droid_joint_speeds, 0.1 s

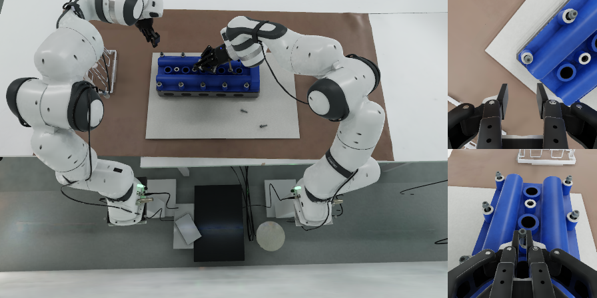R joints 9 24 25 -109 72 138 -118, 504 98 126, -10 85 -51, 99 11 -1, 12. L joints -12 5 -5 -107 -1 114 33, 578 285 192, -1 0 -100, -73 -69 1, 37. Camera -181 -22 1149, 29 0 -96, 0 -100 0

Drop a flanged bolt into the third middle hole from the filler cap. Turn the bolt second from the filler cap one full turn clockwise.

[0.00, 0.01, 0.00, 0.00, 0.01, 0.01, -0.01, 1.00, -0.04, 0.01, 0.03, 0.01, 0.02, 0.00, -0.97, 0.58]
